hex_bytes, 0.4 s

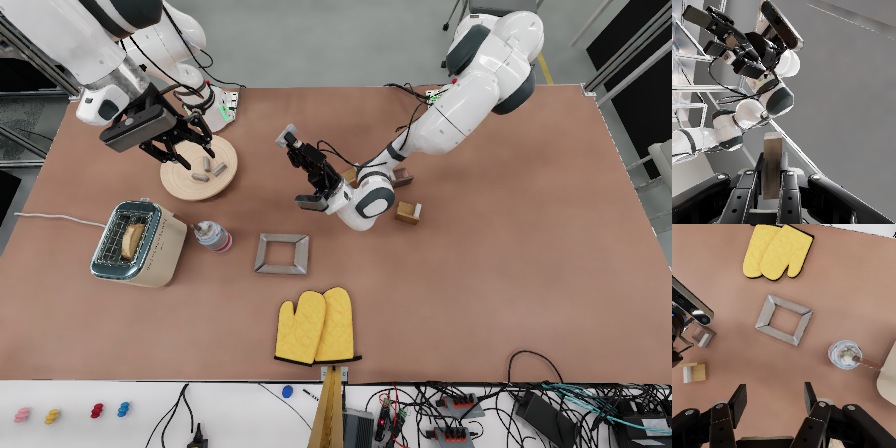R -328 528 361, 25 95 -16, -91 18 -37, 62. L -122 525 418, -58 -74 34, 64 -67 -38, 17. Camera 931, -1 94 35, 100 1 0

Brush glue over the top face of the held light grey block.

7F5AE489C7E67A1A4D50B800800800800800800FEC
